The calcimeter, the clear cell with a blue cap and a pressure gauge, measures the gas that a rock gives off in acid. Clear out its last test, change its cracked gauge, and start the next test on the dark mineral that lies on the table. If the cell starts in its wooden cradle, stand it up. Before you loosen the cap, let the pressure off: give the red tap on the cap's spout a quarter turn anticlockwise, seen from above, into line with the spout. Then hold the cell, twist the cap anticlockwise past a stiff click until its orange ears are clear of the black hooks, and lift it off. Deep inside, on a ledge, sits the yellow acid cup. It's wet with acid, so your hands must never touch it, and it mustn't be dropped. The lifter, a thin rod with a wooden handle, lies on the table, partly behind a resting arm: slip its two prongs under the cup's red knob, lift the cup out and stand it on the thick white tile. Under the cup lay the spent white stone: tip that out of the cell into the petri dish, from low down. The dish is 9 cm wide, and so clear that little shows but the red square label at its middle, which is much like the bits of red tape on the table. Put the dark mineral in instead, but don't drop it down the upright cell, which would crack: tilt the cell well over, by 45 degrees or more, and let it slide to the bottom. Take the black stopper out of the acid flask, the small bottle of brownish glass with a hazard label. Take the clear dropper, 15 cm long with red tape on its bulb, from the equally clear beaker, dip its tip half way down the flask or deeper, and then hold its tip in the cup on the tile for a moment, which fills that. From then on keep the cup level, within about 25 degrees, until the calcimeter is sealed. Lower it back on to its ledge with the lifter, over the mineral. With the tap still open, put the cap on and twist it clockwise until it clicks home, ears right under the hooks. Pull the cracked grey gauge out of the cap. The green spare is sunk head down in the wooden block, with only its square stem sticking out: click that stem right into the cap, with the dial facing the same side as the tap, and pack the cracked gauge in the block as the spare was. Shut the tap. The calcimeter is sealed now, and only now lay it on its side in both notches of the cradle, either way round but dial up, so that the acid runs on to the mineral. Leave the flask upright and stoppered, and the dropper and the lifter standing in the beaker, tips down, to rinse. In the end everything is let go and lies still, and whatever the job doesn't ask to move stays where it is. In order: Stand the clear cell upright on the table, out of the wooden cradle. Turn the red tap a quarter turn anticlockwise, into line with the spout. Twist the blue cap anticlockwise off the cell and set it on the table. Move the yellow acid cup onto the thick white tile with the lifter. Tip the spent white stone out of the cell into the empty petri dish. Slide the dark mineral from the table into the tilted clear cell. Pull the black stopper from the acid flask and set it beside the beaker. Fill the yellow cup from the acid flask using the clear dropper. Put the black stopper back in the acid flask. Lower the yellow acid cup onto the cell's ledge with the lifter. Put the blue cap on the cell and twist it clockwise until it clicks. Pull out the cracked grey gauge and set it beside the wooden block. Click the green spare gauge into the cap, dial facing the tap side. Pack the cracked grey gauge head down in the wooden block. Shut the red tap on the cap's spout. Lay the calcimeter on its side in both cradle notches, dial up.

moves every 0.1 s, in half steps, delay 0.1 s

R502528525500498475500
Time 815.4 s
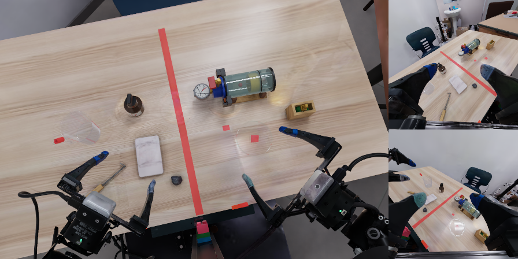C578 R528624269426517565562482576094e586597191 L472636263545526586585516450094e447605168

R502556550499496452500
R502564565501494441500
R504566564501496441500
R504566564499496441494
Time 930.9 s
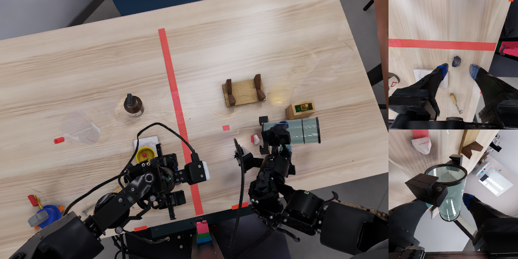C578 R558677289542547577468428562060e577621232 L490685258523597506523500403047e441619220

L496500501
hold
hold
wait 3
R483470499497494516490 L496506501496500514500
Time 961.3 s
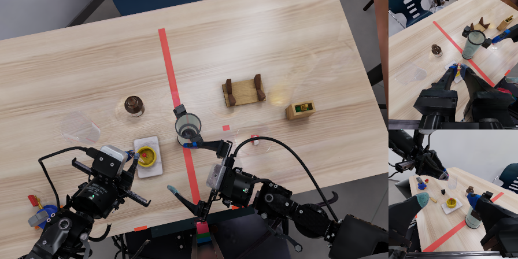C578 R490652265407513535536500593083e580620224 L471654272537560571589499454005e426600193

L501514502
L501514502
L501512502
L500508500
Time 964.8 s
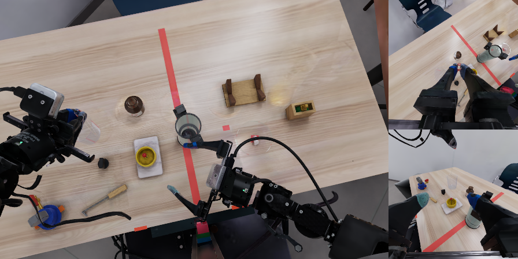C578 R490652265407513535536500593083e580620224 L447634289532570564590499457005e422595203

L448496534494496502500
L458498527
L472500518
L478508511498498501500
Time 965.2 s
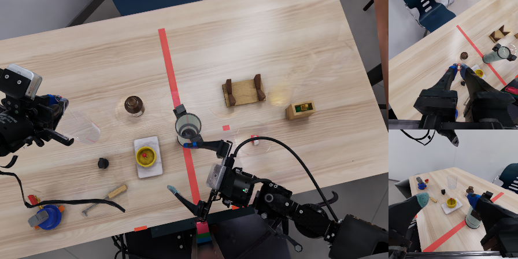C578 R490652265407513535536500593083e580620224 L440633294530571564591499458005e423598207

L484514508
L485516505
L489514506496498501500
L492512507
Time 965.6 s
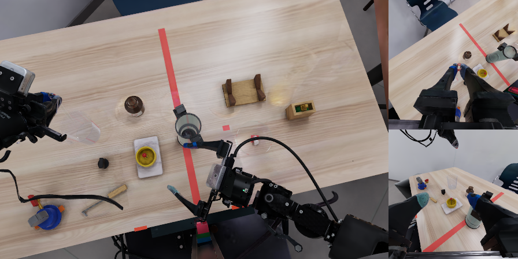C578 R490652265407513535536500593083e580620224 L436635295529572563591499459005e424599209

L491510505
L489512504
L491510505
L497506503
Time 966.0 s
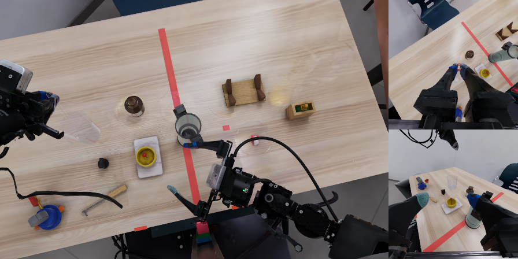C578 R490652265407513535536500593083e580620224 L434637297529573562591499459005e424600211

hold
hold
hold
L504530501494500502500
L505560503491500503500
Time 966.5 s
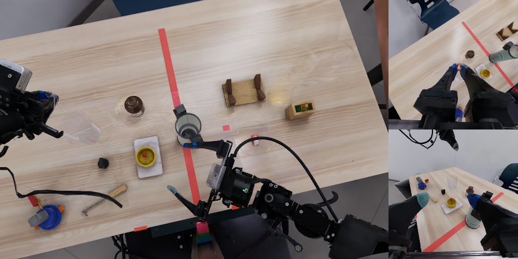C578 R490652265407513535536500593083e580620224 L433638297528573562591499459005e425601212

L507576502486500503500
L504574501486500503500
L503544501492500501500
L503538501492500501500
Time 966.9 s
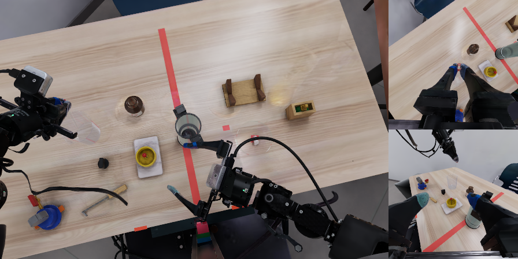C578 R490652265407513535536500593083e580620224 L435652297527579555591498459005e428605216

L500538506492500503500
L506542504491500503500
L503526503494500502500e501496515
L499520504494498502500e499492517
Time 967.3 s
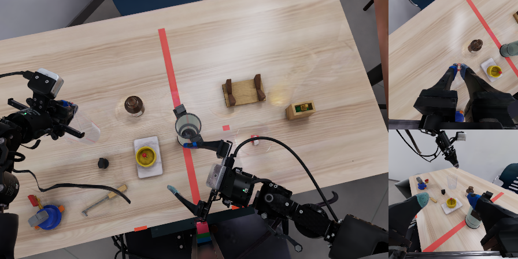C578 R490652265407513535536500593083e580620224 L435658298526582551591498458005e429607219

L497520505491498503500
L496518506491498503500
L503510503
L501510502494500502500
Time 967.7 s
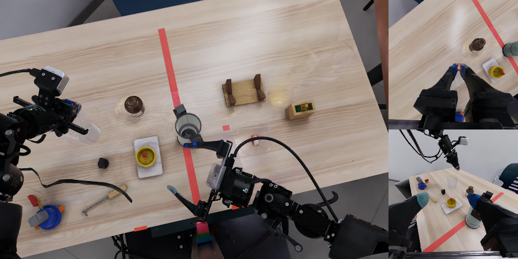C578 R490652265407513535536500593083e580620224 L435661299525584548591497459005e430606223

L499514503492498503500
L501516504491500503500
L501516504491500503500
L501512502492500503500e501490515
